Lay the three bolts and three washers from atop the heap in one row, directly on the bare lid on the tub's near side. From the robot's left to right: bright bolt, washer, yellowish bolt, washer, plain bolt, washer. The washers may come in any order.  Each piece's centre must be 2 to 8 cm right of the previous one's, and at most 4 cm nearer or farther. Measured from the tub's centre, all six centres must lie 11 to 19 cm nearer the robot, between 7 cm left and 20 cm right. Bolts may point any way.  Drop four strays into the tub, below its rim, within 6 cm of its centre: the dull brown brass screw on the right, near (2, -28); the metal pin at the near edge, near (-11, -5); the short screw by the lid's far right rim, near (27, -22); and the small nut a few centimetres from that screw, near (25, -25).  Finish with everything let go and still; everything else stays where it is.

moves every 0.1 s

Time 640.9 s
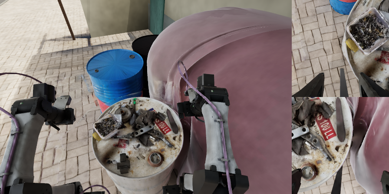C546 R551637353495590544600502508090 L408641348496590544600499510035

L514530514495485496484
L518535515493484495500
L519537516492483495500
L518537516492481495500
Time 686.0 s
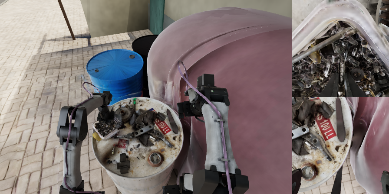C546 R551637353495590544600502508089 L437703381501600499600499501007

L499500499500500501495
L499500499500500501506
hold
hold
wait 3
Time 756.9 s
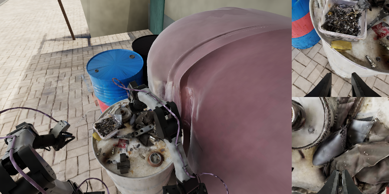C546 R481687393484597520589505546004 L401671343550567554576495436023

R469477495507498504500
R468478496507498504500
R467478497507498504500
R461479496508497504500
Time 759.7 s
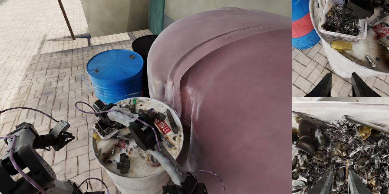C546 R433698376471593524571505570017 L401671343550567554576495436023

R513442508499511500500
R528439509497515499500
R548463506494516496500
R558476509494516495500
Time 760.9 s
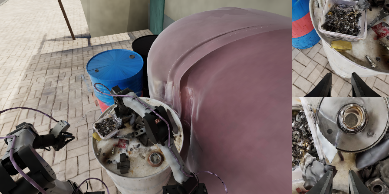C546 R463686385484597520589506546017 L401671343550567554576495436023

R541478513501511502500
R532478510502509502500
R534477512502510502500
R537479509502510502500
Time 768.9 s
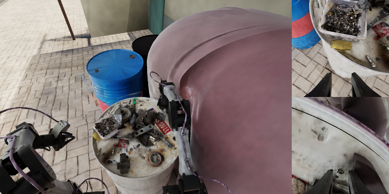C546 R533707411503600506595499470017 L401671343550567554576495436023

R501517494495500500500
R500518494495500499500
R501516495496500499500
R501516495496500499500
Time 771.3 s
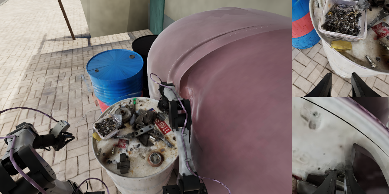C546 R533706406503600503596498472008 L401671343550567554576495436023

R499421480508483503500
R481424482510481504500
R464439478508480504500
R453468480505481503500
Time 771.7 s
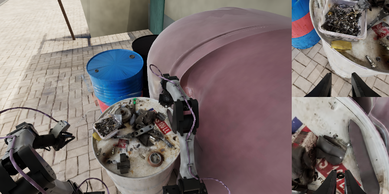C546 R531683401501599513599501486008 L401671343550567554576495436023

R443488483502481503500
R443497487502483503500
R461496495504488503500
R464491498506490504500
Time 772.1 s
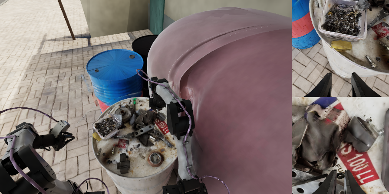C546 R516685394499599511600501501008 L401671343550567554576495436023

R460487499508489504500
R453485499509488505500
R459486499507489505500
R458488499507489505500
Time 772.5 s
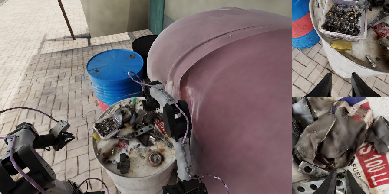C546 R505684392496599514599503511008 L401671343550567554576495436023

R458489499507489504500
R452489497508488504500
R459488497507490504500
R458489497506489504500
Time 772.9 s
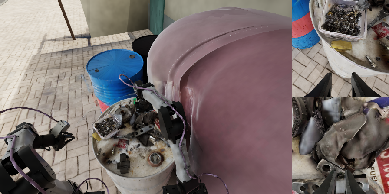C546 R493684389493598516598504521008 L401671343550567554576495436023

R459489497506490505500
R453489497507488505500
R459489500507490505500
R455489500507489505500
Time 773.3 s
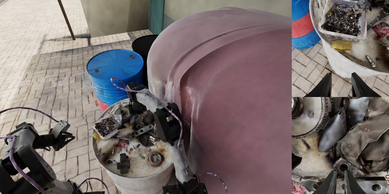C546 R483684386490598518596505529008 L401671343550567554576495436023

R454490501507489505500
R448491501507488505500
R456496501506489504500
R456501499505489503500
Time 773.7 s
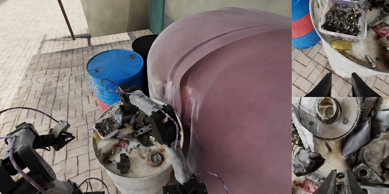C546 R471681384485596522592506538008 L401671343550567554576495436023

R456501499505489503500
R449500499506487503500
R457498500505489503500
R456499498505489503500
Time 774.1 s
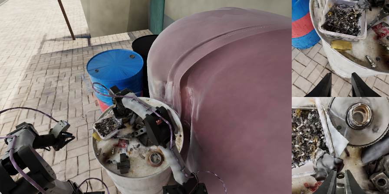C546 R459682381481596523588506547008 L401671343550567554576495436023

R456499499505489503500
R451500497505487503500
R460501496504489502500
R463511493504488501500
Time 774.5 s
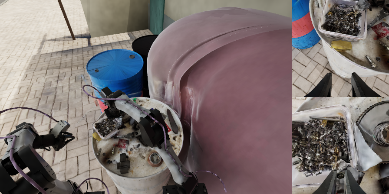C546 R448681380476594524583507555008 L401671343550567554576495436023

R465520493504488501500
R461526495505487502500
R466535498505486502500
R474542499506486503500
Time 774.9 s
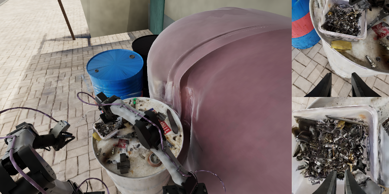C546 R441689377474594524577505563008 L401671343550567554576495436023

R483538502505489503500
R485529504504492503500
R482508509505494506500
R482502508505495506500
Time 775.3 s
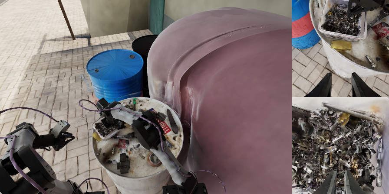C546 R440697377473593525574504567008 L401671343550567554576495436023

R487504504503496504514
R489506502502496503512
R490504501501497502507
R490503501501497502500
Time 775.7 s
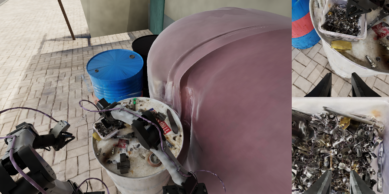C546 R440698378472593526574503568020 L401671343550567554576495436023

R490485501501497502500
R490469501501497502500
R496452500501497502500
R503445497501497502500
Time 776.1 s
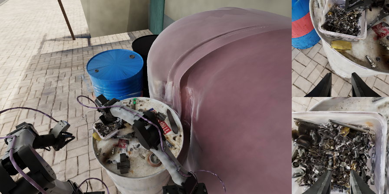C546 R438690379471592526573504568020 L401671343550567554576495436023

R522452489500497501500
R534451484500497501500
R540454486501497503500
R536461491502497504500
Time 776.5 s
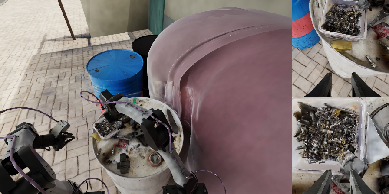C546 R451678374473593525574503567020 L401671343550567554576495436023

R528474492502496504500
R513485495502496503500
R506487496502495504500
R504484498503496505500
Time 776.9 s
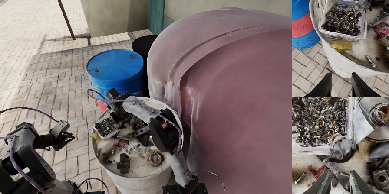C546 R459677372475594523574503568020 L401671343550567554576495436023

R506482498503496505500
R506479500504497505500
R502480501504497506500
R501483500504496505500
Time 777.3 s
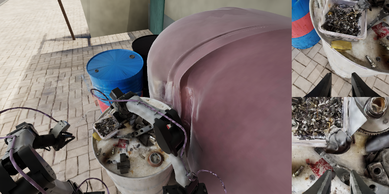C546 R463674370474594524574503568020 L401671343550567554576495436023

R500485500503496505500
R500485501503497505500
R500484501503497505500
R498484502503497505500
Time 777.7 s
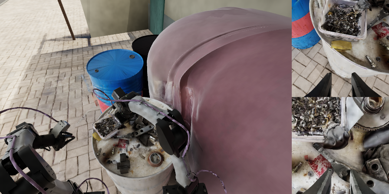C546 R466674370474594523573503568020 L401671343550567554576495436023

R495485502504497505500
R494487502503497505500
R493488502503497505500
R492487503503497505500
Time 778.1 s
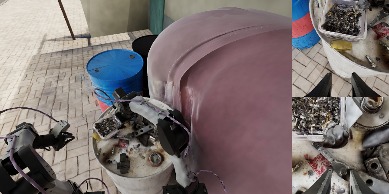C546 R466673370474594523573504568020 L401671343550567554576495436023

R492487503503497505500
R493487503503497505500
R493487503503497505500
R493487503504497505500
R493487503504497504500
R493487503504497504500
R492486504504497505500
R492486504504497505500
R492486504504497505500
R492486503503497504500
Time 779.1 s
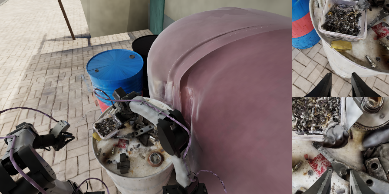C546 R466674370474594523573504568020 L401671343550567554576495436023

R492486503503497504500
R493487503503498504500
R493487503503498504500
R493487503503498504500
R493487503503498504500
R493487503503498504500
R493487503503498504500
R493488504503498504500
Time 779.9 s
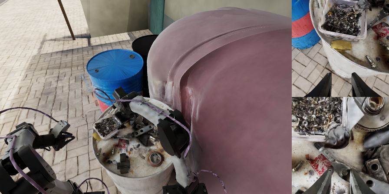C546 R466672369472593524572504569020 L401671343550567554576495436023

R494490504503499503500
R496493503502499502500
R497496502
R498496502
R498496502
R498497502
R498497501
R498497501
R498498501
R498497501
R498497501
R498497501
R498497501
R498497501
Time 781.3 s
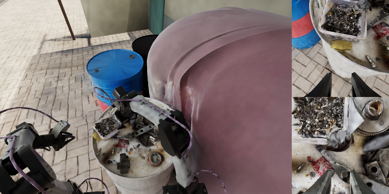C546 R465671370470592525571504570020 L401671343550567554576495436023

R499498501
hold
hold
hold
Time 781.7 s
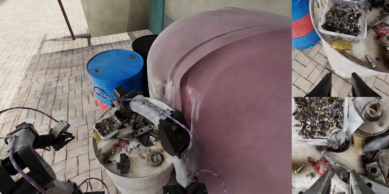C546 R465670370470592525571504570020 L401671343550567554576495436023

done
